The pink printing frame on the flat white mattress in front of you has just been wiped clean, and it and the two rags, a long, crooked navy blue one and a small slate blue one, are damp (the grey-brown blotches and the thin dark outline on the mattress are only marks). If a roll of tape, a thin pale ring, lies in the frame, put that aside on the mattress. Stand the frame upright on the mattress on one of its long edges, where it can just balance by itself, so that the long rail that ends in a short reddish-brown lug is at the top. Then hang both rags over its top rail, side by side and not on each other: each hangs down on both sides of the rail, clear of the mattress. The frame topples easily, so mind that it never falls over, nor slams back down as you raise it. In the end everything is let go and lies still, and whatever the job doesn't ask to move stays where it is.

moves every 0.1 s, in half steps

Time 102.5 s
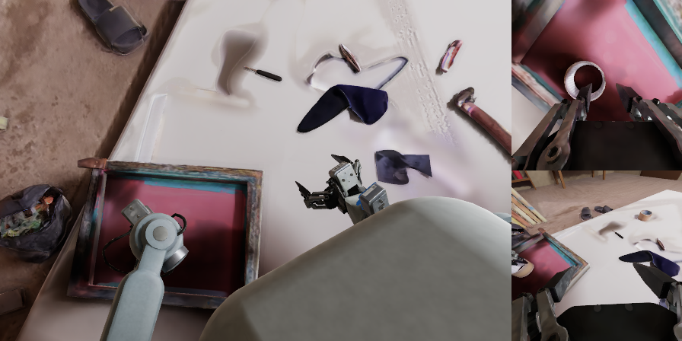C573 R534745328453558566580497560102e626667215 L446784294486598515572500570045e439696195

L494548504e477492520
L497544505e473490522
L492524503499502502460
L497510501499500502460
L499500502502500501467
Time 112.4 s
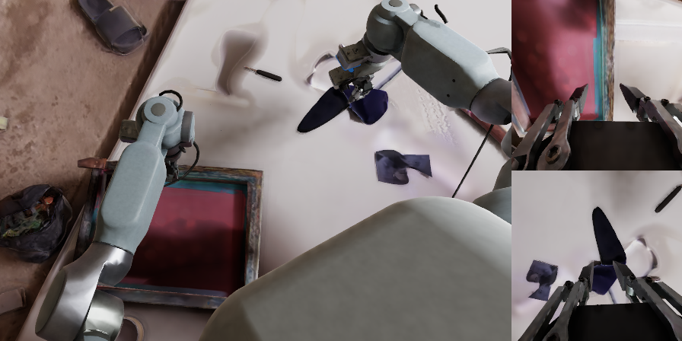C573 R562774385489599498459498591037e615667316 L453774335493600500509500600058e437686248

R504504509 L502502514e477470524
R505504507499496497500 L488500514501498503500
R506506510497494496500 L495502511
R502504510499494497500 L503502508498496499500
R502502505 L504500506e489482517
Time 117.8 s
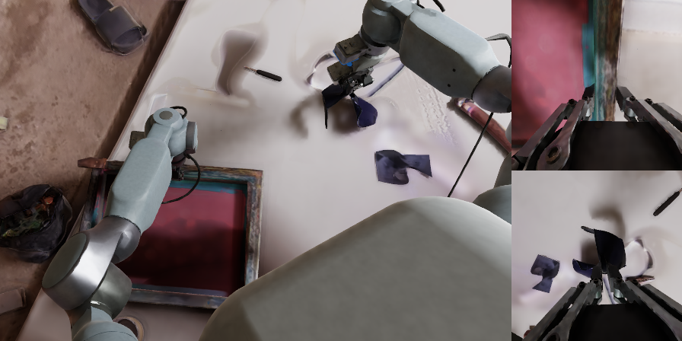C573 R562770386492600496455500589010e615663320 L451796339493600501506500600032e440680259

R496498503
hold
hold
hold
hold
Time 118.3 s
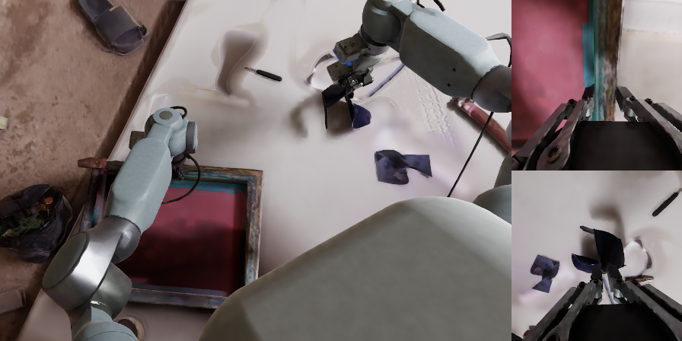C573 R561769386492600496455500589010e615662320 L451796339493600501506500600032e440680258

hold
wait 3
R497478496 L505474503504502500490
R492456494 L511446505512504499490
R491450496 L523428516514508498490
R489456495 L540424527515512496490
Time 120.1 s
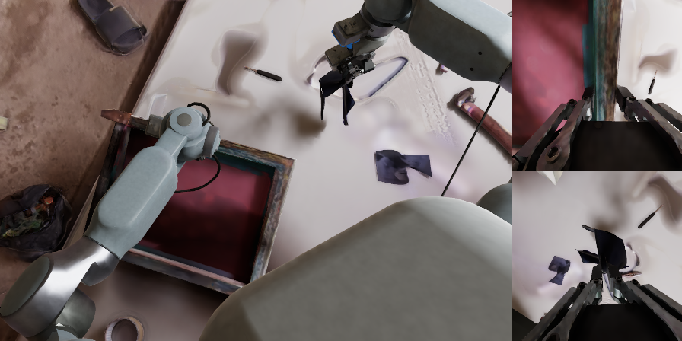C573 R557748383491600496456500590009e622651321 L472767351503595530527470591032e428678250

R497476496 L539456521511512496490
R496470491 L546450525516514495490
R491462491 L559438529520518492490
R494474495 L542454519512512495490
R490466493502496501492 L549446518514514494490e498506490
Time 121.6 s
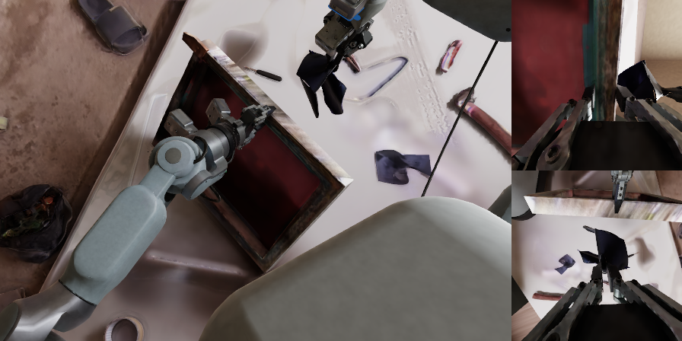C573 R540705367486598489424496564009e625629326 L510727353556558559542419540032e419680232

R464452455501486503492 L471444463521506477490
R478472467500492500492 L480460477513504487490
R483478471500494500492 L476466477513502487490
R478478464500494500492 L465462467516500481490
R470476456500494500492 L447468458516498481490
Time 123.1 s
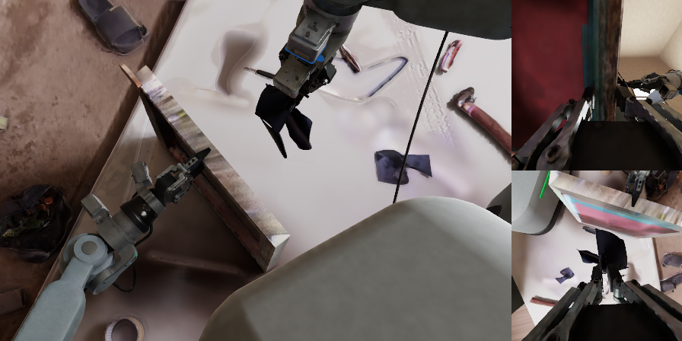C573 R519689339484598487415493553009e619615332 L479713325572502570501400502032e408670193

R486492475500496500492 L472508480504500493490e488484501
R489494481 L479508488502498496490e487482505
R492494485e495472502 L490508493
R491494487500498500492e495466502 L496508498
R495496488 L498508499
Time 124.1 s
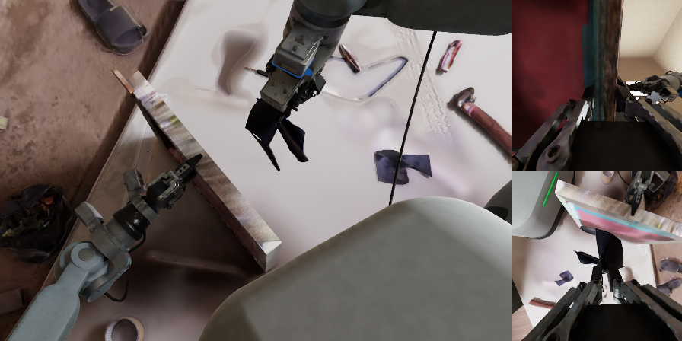C573 R514686333484598487414493551009e615607333 L476713323571498570498400500032e405667195

R504502497 L498506499
L498506499
L498506499
L498506499
L498506499
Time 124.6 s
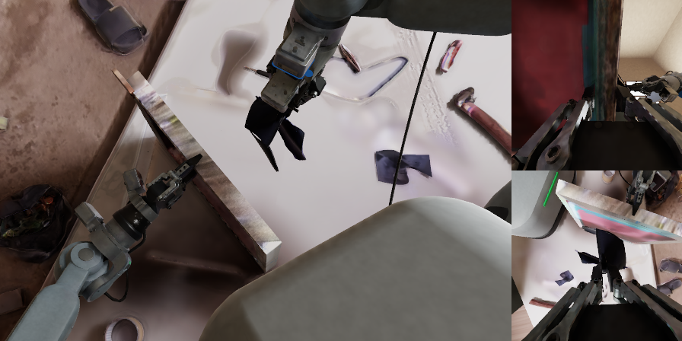C573 R514686333484598487414493551009e615606333 L476713323571498570498400500032e405667195

L498506499
L498506499
L498506499
L498506499
L498506499
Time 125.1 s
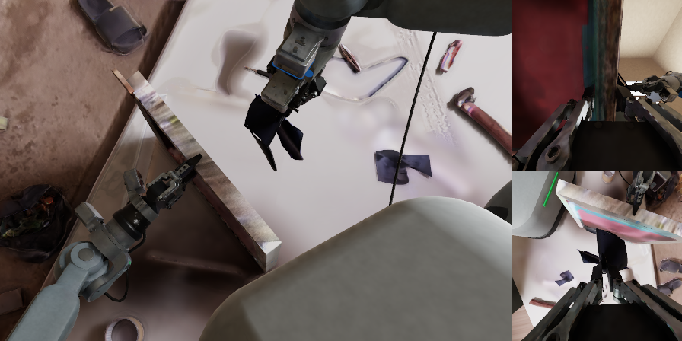C573 R514686333484598487414493551009e615606333 L476713323571498570498400500032e405667195

L498506499
L498506499
L498506499
L498506499
L498506499
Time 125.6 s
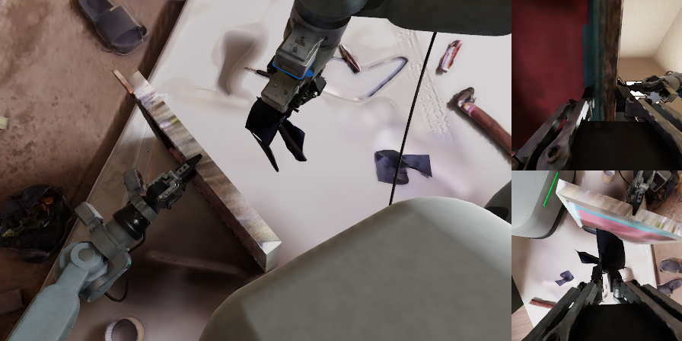C573 R514686333484598487414493551009e615606333 L476713323571498570498400500032e405667195

L498506499
L498506499
L498506499
L498506499
L498506499
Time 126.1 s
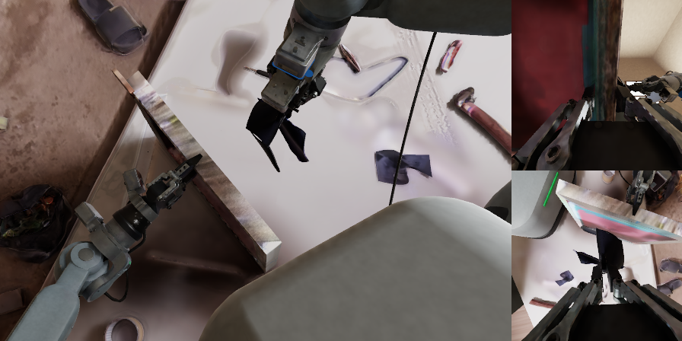C573 R514686333484598487414493551009e615606333 L476713323571498570498400500032e405667195

L498506499
L498506499
L498506499
L498506499
L498506499
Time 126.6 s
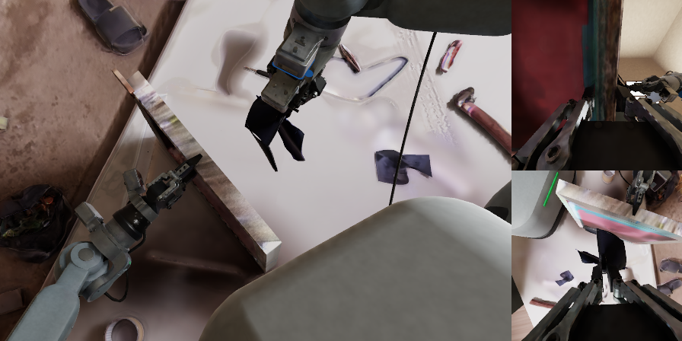C573 R514686333484598487414493551009e615606333 L476713323571498570498400500032e405667195

L498506499
L498506499
L498506499
L498506499
L498506499
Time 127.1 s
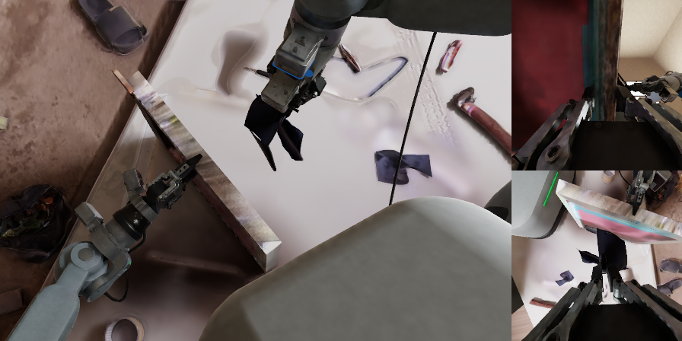C573 R514686333484598487414493551009e615606333 L476713323571498570498400500032e405667195

L498506499
L498506499
L498506499
L498506499
L498506499
L498506499
L498506499
L498506499
L498506499
L498506499
L498506499
L498506499
L498506499
L498506499
L498506499
L498506499
L498506499
L498506499
L498506499
L498506499
L498506499
L498506499
L498506499
L498506499
L498506499
L498506499
L498506499
L498506499
L498506499
L498506499
L498506499
L498506499
L498506499
L498506499
L498506499
L498506499
L498506499
L498506499
L498506499
L498506499
L498506499
L498506499
L498506499
L498506499
L498506499
L498506499
L498506499
L498506499
L498506499
L498506499
L498506499
L498506499
L498506499
L498506499
L498506499
L498506499
L498506499
L498506499
L498506499
L498506499
L498506499
L498506499
L498506499
L498506499
L498506499
L498506499
L498506499
L498506499
L498506499
L498506499
L498506499
L498506499
L498506499
L498506499
L498506499
L498506499
L498506499
L498506499
L498506499
L498506499
L498506499
R483502480 L498506499
R464504460 L498506499
R453506446 L498506499
R452506447 L498506499
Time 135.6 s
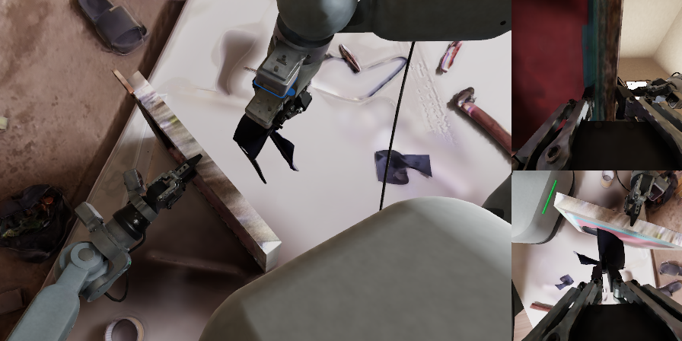C573 R508687326484598487415493551009e609605336 L476713323571498570498400500032e405667195

R452506447e450470520 L498506499
R454506448e446466518 L498506499
R460506451 L498506499
R456506449 L498506499
R454506448500500500492 L498506499
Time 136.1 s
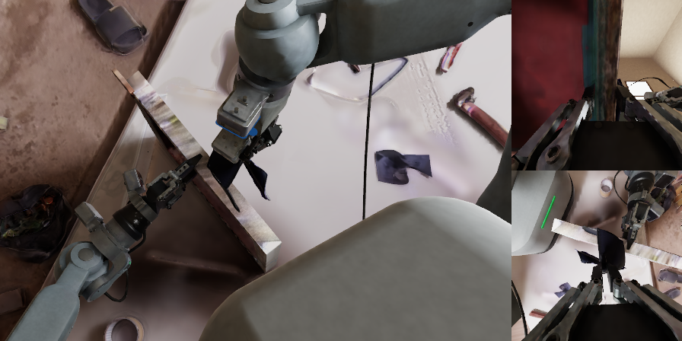C573 R496688313484598487415493552009e595600341 L476713323571498570498400500032e405667195

R454506448e437482515 L498506499
R455508446e428438502 L498506499
R458510450 L498506499
R472522457 L498506499
R481532453503502499492e433440487 L498506499
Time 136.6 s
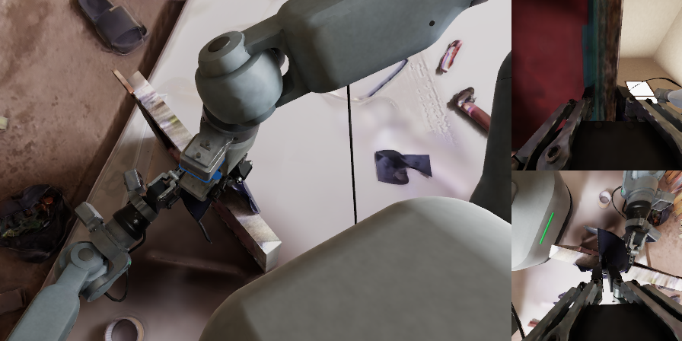C573 R485692299483598486415493552009e579590342 L476713323571498570498400500032e405667195

R495524473e455444482 L498506499
R511526487 L498506499
R514532489 L498506499
R518536478e484490496 L498506499
R512524486e481472488 L498506499
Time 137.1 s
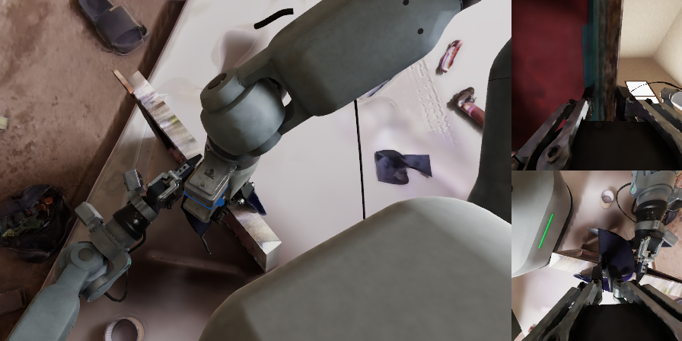C573 R487699294483598487415493553009e572584340 L476713323571498570498400500032e405667195

R510518494 L498506499
R509518496 L498506499
R510518489e481476488 L498506499
R509516491e475464483 L498506499
R508514497 L498506499
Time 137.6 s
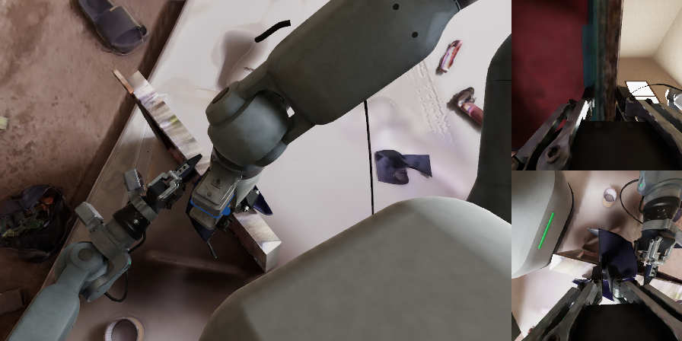C573 R489702293483598487415492553009e568578338 L476713323571498570498400500032e405667195

R508514497 L498506499
R506514492e477472484 L498506499
R505512494e471460477 L498506499
R505504503 L498506499
R503500504 L498506499
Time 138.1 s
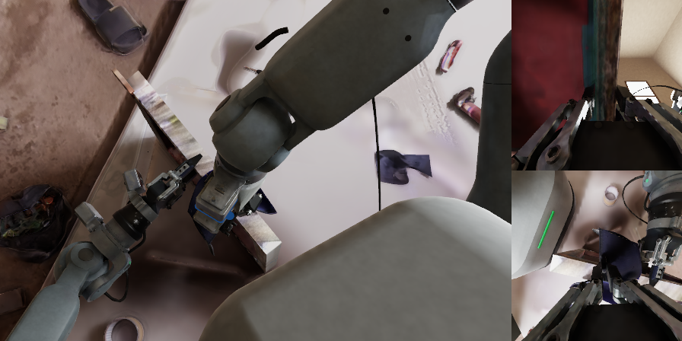C573 R490705292484598487415492553009e564574335 L476713323571498570498400500032e405667195

L498506499
L498506499
L498506499
L498506499
L498506499
L498506499
L498506499
L498506499
L498506499
L498506499
L498506499
R500500500500500500522 L498506499
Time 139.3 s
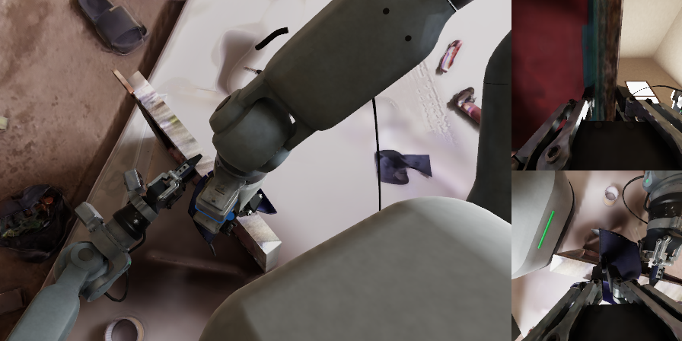C573 R490704292484598487415492552010e564573335 L476713323571498570498400500032e405667195

R500500500500500500522 L498506499
R500500500500500500518 L498506499
R500500500500500500506 L498506499
L498506499
L498506499
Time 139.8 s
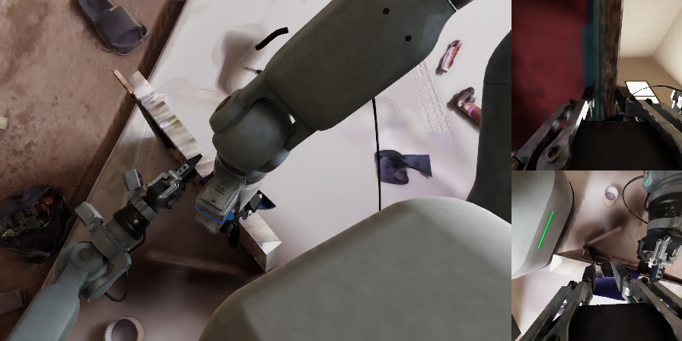C573 R490704292484598487415492552030e565573334 L476713323571498570498400500032e405667195

L498506499
R500470500 L498506499
R502440501 L498506499
R509428522e547436454 L498506499
R522434538e561436450 L498506499
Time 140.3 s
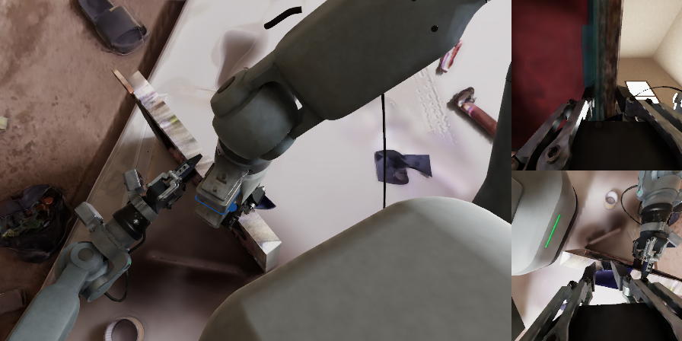C573 R492694293484598486415493552030e571566330 L476713323571498570498400500032e405667195

R534450553 L498506499
R538462554 L498506499
R540470554 L498506499
R538470554 L498506499
R521482535 L498506499
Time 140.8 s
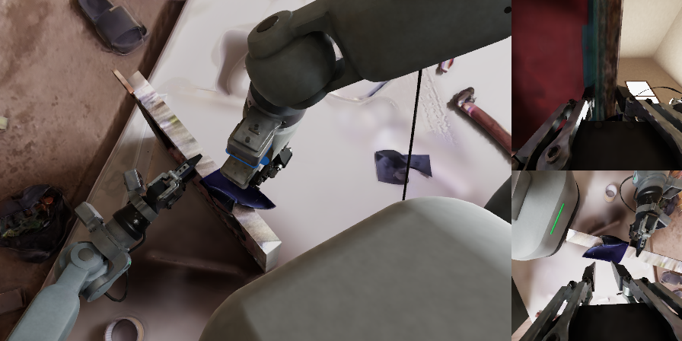C573 R501686305484598487415493552030e587561323 L476713323571498570498400500032e405667195

R517484533 L498506499
R524482532e535496484 L498506499
R522480538 L498506499
R513488524 L498506499
R510490521 L498506499
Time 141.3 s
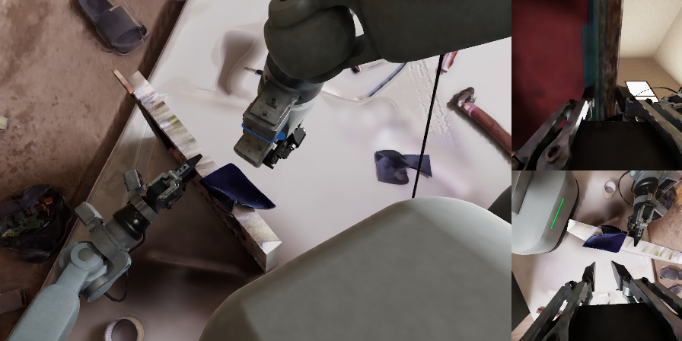C573 R506682311484598487415493552030e594560320 L476713323571498570498400500032e405667195

R511490519 L498506499
R510490521 L498506499
R510492516 L498506499
R508492515 L498506499
R508492515 L498506499
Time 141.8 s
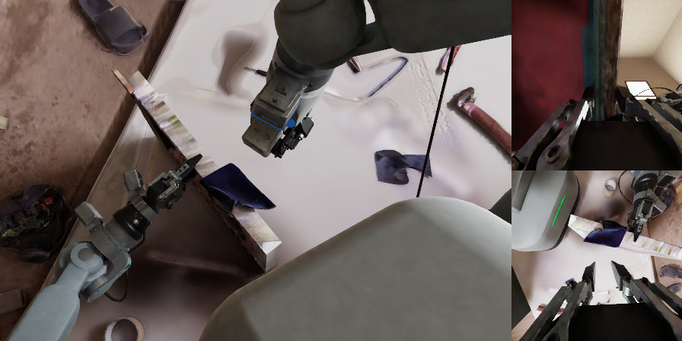C573 R508680314484598487415493552030e598561319 L476713323571498570498400500032e405667195

R507492517 L498506499
R506494514 L498506499
R504496511 L498506499
R502498505 L498506499
R500498504 L498506499
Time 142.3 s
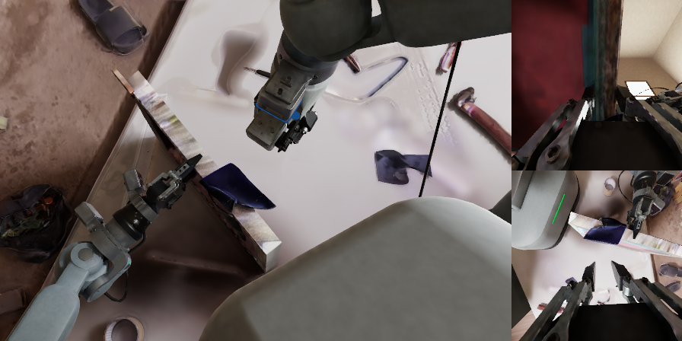C573 R510679316484598487415493552030e600562318 L476713323571498570498400500032e405667195

L498506499
L498506499
L498506499
L498506499
L498506499
L498506499
L498506499
L498506499
L498506499
L498506499
R495506511498506504500e505510507 L498506499
R489526546492524512500e522538522 L498506499
R492564597484550519500e546576538 L498506499
R525614644479576521500e567612545 L498506499
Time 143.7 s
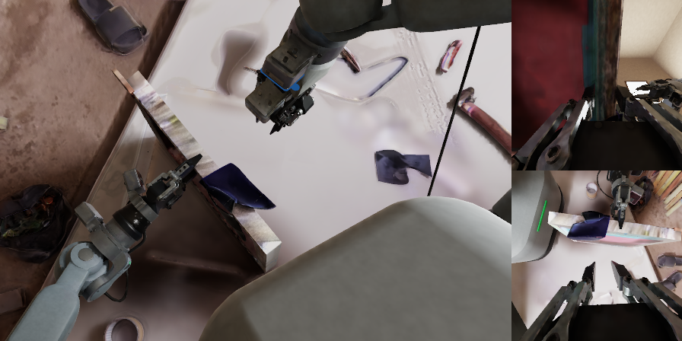C573 R507687330470594487431488571030e607571322 L476713323571498570498400500032e405667195

R587674671478594513500e584636533 L498506499
R678736664478606500500e595648511 L498506499
R640664587485566495500e558592500 L498506499
R700690548485566481500e561588481 L498506499
R786734526489582472500e579604459 L498506499
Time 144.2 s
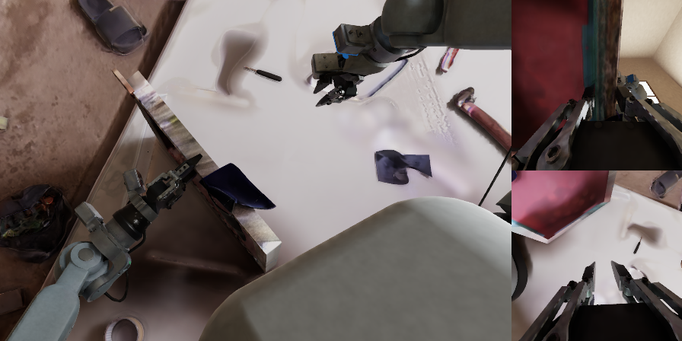C573 R545732360465594502496497600030e625598323 L476713323571498570498400500032e405667195

R748692496487562473500e560578465 L498506499
R757664436485550468500e551560456 L498506499
R786652419493554461500e555558443 L498506499
R738622408487540467500e543544454 L498506499
R672574405490526475500e529526465 L498506499
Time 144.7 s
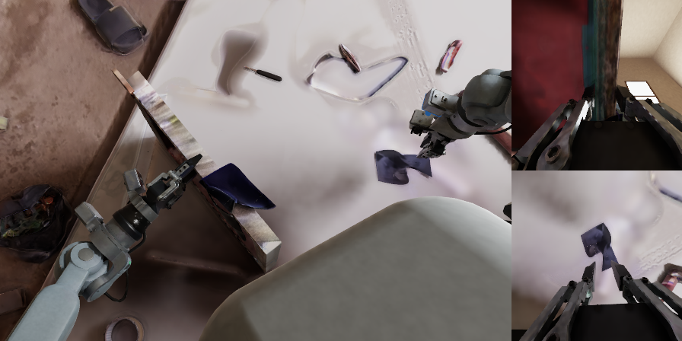C573 R607770346493600502539501592030e639614312 L476713323571498570498400500032e405667195

R621542449498518481500e520516474 L498506499
R591534442494512486500e514512480 L498506499
R521508486 L498506499
R497498505 L498506499
L498506499
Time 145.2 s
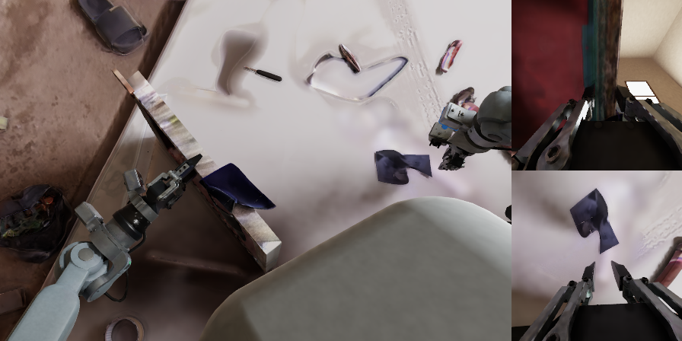C573 R620775339501600501544499590030e641616310 L476713323571498570498400500032e405667195

L498506499
L498506499
L498506499
L498506499
L498506499
L498506499
L498506499
L498506499
L498506499
L498506499
R496526503 L498506499
R495550506 L498506499
R500568504 L498506499
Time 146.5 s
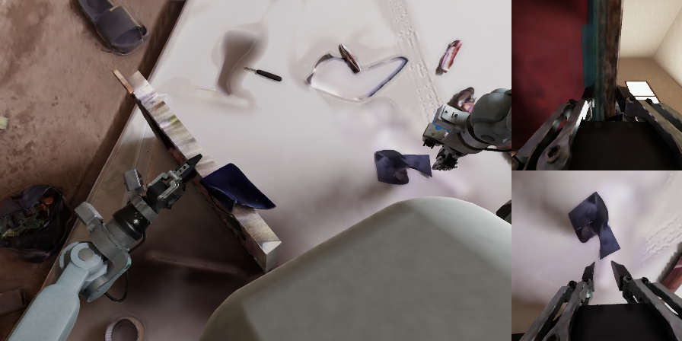C573 R618781340500600501545499589030e633618319 L476713323571498570498400500032e405667195

R504574500 L498506499
R504568502 L498506499
R505560503 L498506499
R508552502 L498506499
R505548503 L498506499
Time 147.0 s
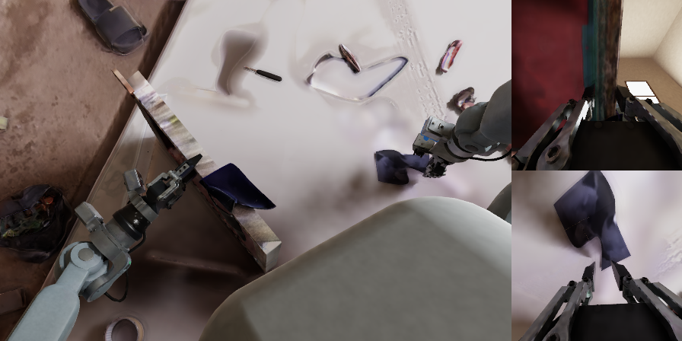C573 R618796340500600500545500589030e621629329 L476713323571498570498400500032e405667195

R504528504502500501470 L498506499
R503510504502500501470 L498506499
R500500500500500500481 L498506499
R500500500500500500492 L498506499
R499500502500500500492 L498506499
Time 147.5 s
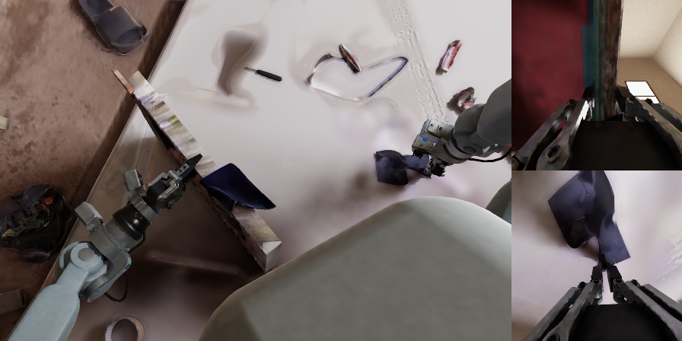C573 R618797340501600500545500590009e620631330 L476713323571498570498400500032e405667195

R500502500502500501492 L498506499
L498506499
L498506499
L498506499
L498506499
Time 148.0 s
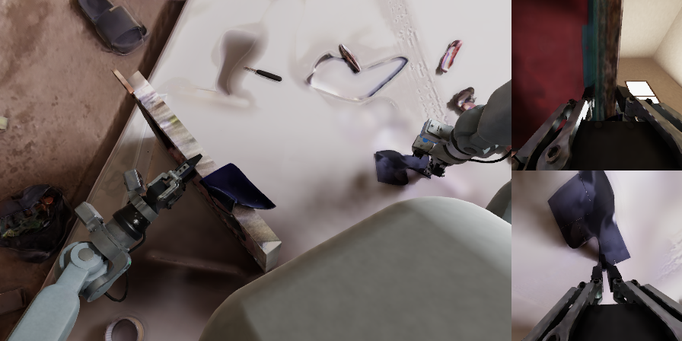C573 R618797340500600501545499590009e620631330 L476713323571498570498400500032e405667195

R500470500 L498506499
R499442502 L498506499
R496410504 L498506499
R489390504 L498506499
R485382504 L498506499
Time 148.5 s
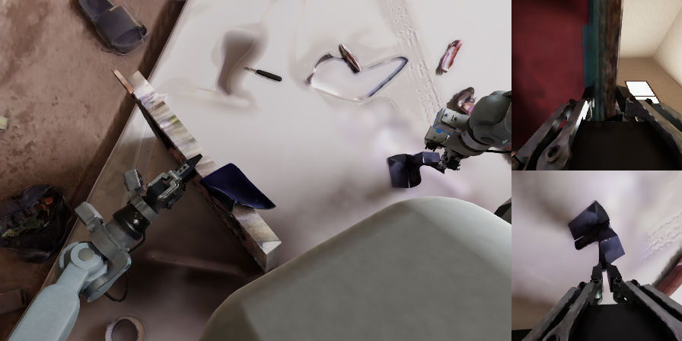C573 R622779339503600500543499590009e633616319 L476713323571498570498400500032e405667195

R478384509502504505492 L498506499
R468424511501504507492e455412542 L498506499
R499446515e458432539 L498506499
R521482499e495480502 L498506499
R504500491e509502491 L498506499
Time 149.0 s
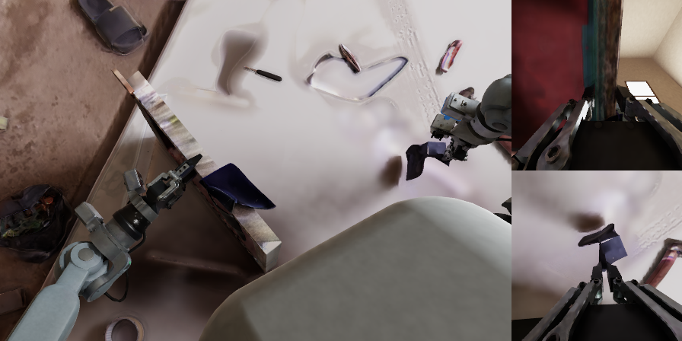C573 R619767340501600499545500589009e632604319 L476713323571498570498400500032e405667195

Re509502491 L498506499
L498506499
L498506499
L498506499
L498506499
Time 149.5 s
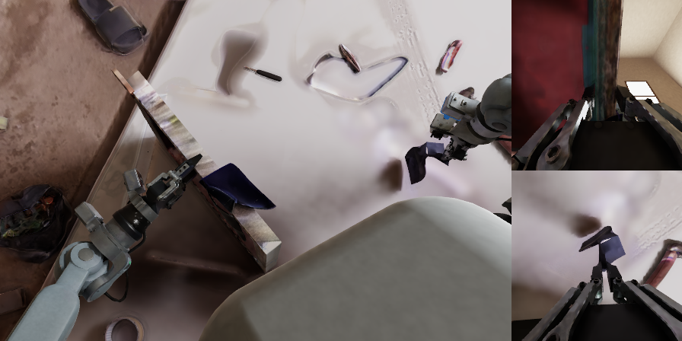C573 R618767340500600500545500589009e632604318 L476713323571498570498400500032e405667195

L498506499
L498506499
L498506499
L498506499
L498506499
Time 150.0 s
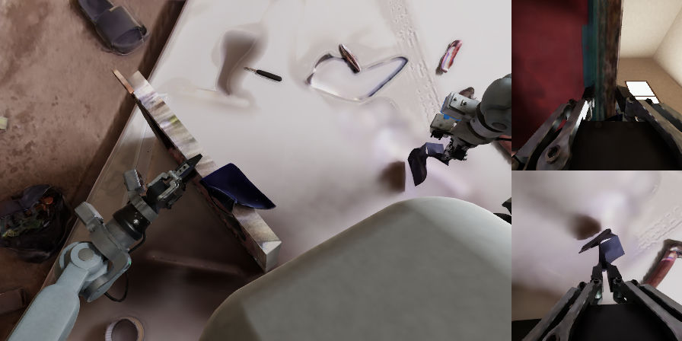C573 R618767340500600500545500589009e632604318 L476713323571498570498400500032e405667195

L498506499
L498506499
L498506499
L498506499
L498506499
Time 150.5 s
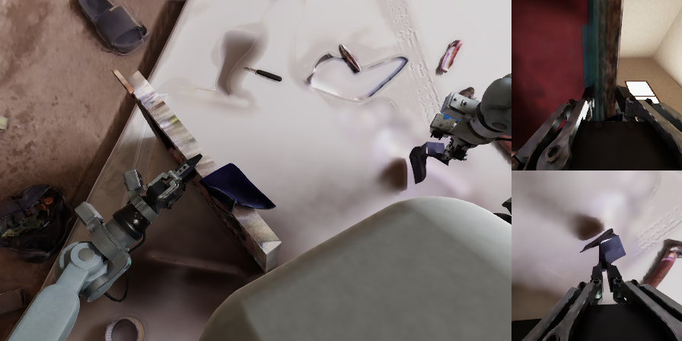C573 R618767340500600500545500589009e632604318 L476713323571498570498400500032e405667195

L498506499
L498506499
L498506499
L498506499
L498506499
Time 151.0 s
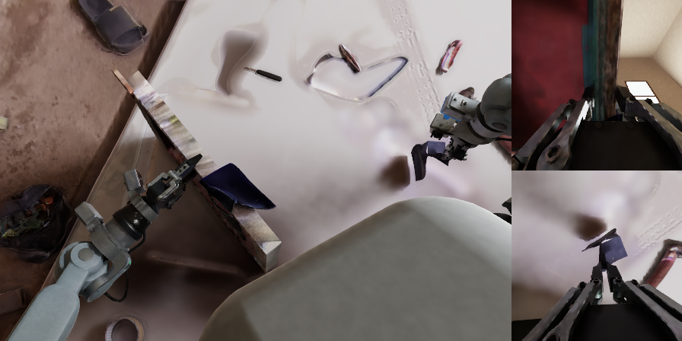C573 R618767340500600500545500589009e632604318 L476713323571498570498400500032e405667195

L498506499
L498506499
L498506499
L498506499
L498506499
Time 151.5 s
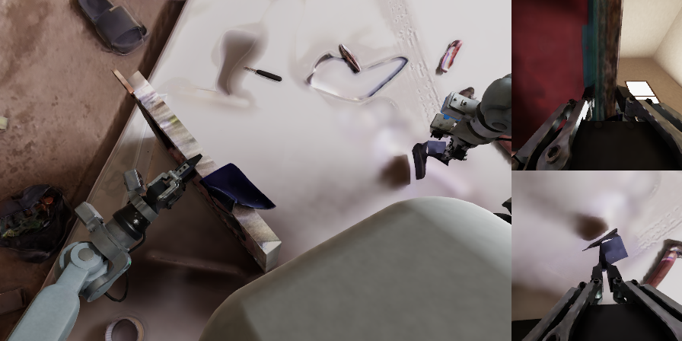C573 R618767340500600500545500589009e632604318 L476713323571498570498400500032e405667195

L498506499
L498506499
L498506499
L498506499
L498506499
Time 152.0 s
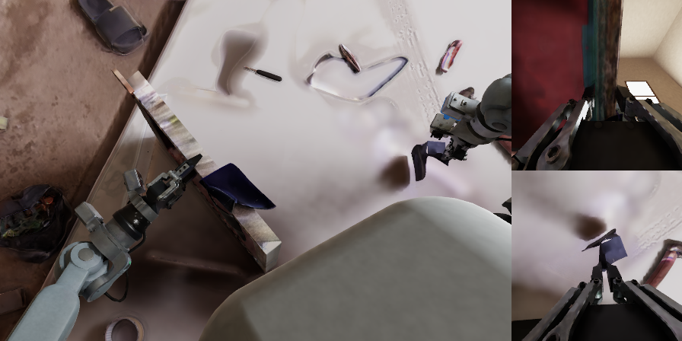C573 R618767340500600500545500589009e632604318 L476713323571498570498400500032e405667195

L498506499
L498506499
L498506499
L498506499
L498506499
L498506499
L498506499
L498506499
L498506499
L498506499
L498506499
L498506499
L498506499
L498506499
L498506499
L498506499
L498506499
L498506499
L498506499
L498506499
L498506499
L498506499
L498506499
L498506499
L498506499
L498506499
L498506499
L498506499
L498506499
L498506499
L498506499
L498506499
L498506499
L498506499
L498506499
L498506499
L498506499
L498506499
L498506499
L498506499
L498506499
L498506499
L498506499
L498506499
L498506499
L498506499
L498506499
L498506499
L498506499
L498506499
L498506499
L498506499
R463476506499494502492 L498506499
R429452512497488505492 L498506499
R400434522500486509492 L498506499
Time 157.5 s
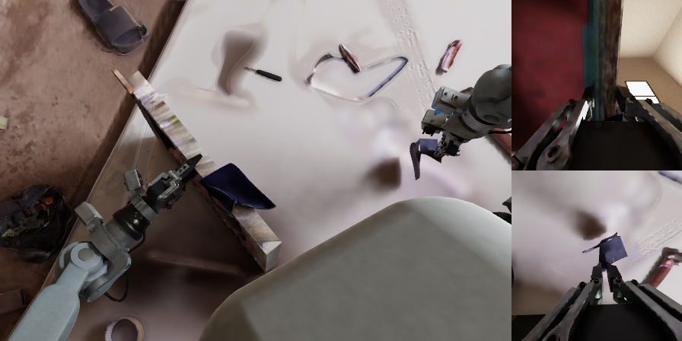C573 R612763341500600497541502591009e631602319 L476713323571498570498400500032e405667195

R398430521502486510492 L498506499
R395428519502484510492 L498506499
R396430520500484509492 L498506499
R397430518498484508492 L498506499
R398430521498484508492 L498506499
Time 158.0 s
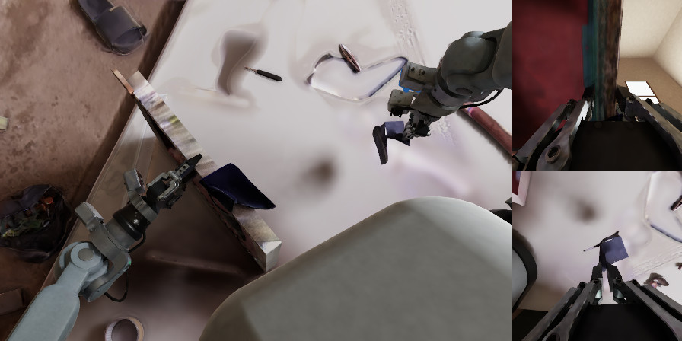C573 R585744346493600496528506596009e626591320 L476713323571498570498400500032e405667195

R398432521498484508492 L498506499
R398432521499484506492 L498506499
R397432518499484506492 L498506499
R398432516498484508492 L498506499
R400434517498484508492 L498506499
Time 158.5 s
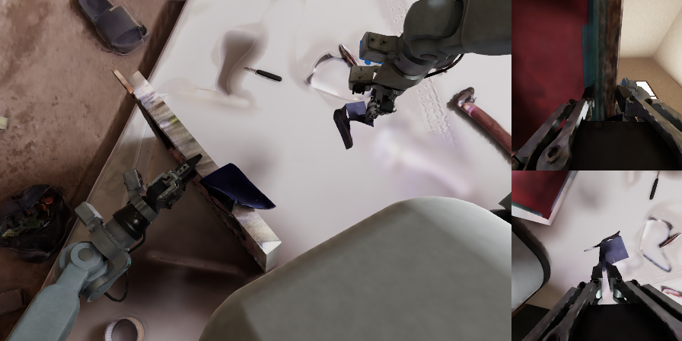C573 R560727350488599492514509599009e617582323 L476713323571498570498400500032e405667195

R401434520499486506492e430450519 L498506499
R400434522499486506492e417444519 L498506499
R403434521499484506492 L498506499
R404434522499484506492 L498506499
R402434523499484506492e424458505 L498506499
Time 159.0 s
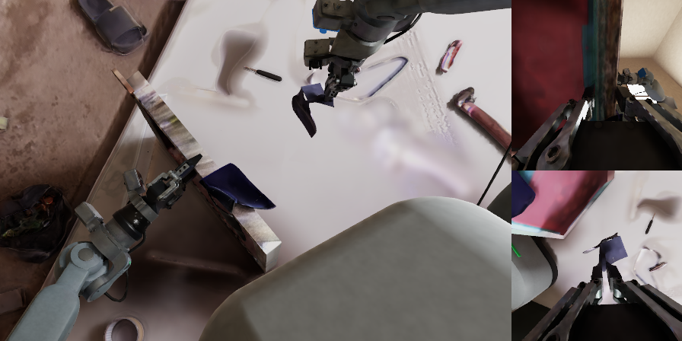C573 R536711354483598488501512599009e600572327 L476713323571498570498400500032e405667195

R399432524501484507492e418456504 L498506499
R401434524502484505492 L498506499
R402434523499486506492 L498506499
R400434522499486506492 L498506499
R410442520499486506492e434480498 L498506499
